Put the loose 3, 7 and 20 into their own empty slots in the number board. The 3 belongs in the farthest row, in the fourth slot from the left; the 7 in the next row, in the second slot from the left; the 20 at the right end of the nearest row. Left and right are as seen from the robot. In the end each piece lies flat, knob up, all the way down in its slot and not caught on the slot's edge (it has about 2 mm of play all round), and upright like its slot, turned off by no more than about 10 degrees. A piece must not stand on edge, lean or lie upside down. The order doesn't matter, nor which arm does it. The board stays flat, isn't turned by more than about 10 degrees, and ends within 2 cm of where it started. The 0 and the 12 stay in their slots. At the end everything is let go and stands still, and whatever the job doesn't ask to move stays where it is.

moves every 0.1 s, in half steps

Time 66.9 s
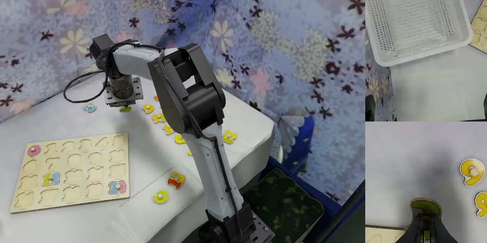C548 R457656410490593535597502523010 L386600289471588538579500561098

R449508461500504496492
R461506473502504497492
R454508471502504497492
R452510472502506497492
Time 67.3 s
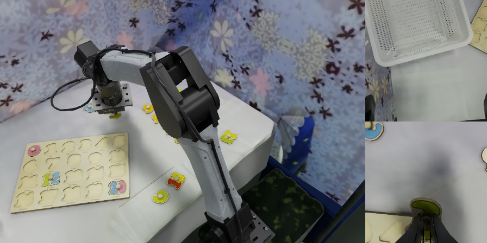C548 R450656403489593535597502524010 L386600289471588538579500561098

R441514465500504496492
R435520464
R444532469500504493492
R450542471500504493492
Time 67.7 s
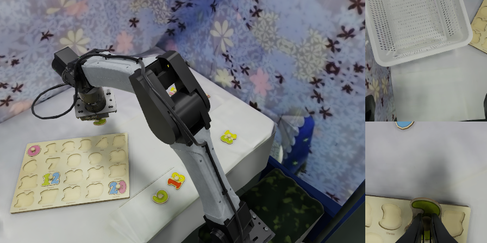C548 R440655396488593534597503526010 L386600289471588538579500561098

R457542475500504493492
R457540478500504493492
R460538482500504493492
R466540486501504491492
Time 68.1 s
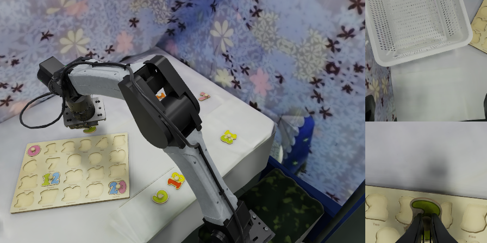C548 R434658391488594533596503526010 L386600289471588538579500561098

R478538491501504491492
R483538494503504492492
R483538497503504492492
R483540497503504492492
